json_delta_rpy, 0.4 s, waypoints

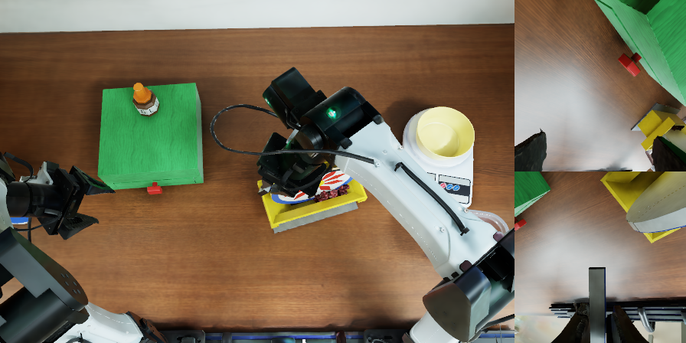R 267 26 211, -8 39 -92, -46 -83 -31, 9. L 260 352 127, 18 -53 -83, 73 -49 48, 70. Camera 28 40 906, 35 1 -94, -1 -100 -1

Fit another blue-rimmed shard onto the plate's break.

{"right": {"position": {"x": 44.2, "y": -106.1, "z": 21.9}, "rotation": {"roll": -8.3, "pitch": 13.5, "yaw": -35.0}, "grip": 0.01}, "left": {"position": {"x": 11.2, "y": 131.6, "z": -34.0}, "rotation": {"roll": 26.7, "pitch": 0.2, "yaw": -30.9}, "grip": 0.81}}
